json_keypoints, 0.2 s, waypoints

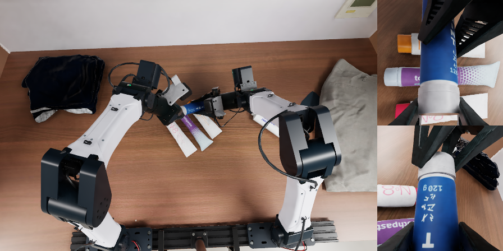R 412 -7 99, -1 96 -29, 81 17 56, 35. L 384 53 120, 16 -52 -84, -81 -55 19, 32. Camera 72 27 796, 36 -1 -93, -4 -100 -1
{"right": {"points": [412.4, -121.5, 133.7, 389.3, -11.6, 83.3, 434.2, -1.9, 114.2]}, "left": {"points": [365.0, 115.5, 220.3, 362.9, 38.3, 124.8, 405.4, 67.3, 114.8]}}

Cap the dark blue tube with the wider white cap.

{"right": {"points": [410.6, -119.2, 134.1, 391.9, -6.8, 92.2, 422.5, -0.3, 112.5]}, "left": {"points": [361.1, 112.5, 222.5, 366.6, 41.7, 123.5, 401.3, 63.8, 118.3]}}
